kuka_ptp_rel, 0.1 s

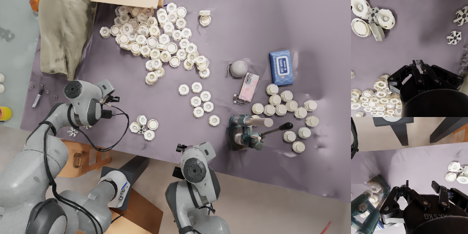R joints 43 -33 -29 -163 -21 131 39, 326 -155 194, 0 0 -100, 11 99 0, 76. L joints -14 9 21 -138 -6 146 9, 492 323 107, 0 1 -100, -8 100 1, 20. Camera 469 -99 1025, 0 6 -100, 19 -98 -6

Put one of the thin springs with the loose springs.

R: GRIP(77.1)
L: PTP_REL {A1 2.22, A2 1.99, A3 0.48, A4 2.53, A5 -1.72, A6 -0.98, A7 2.17}
L: GRIP(0.1)
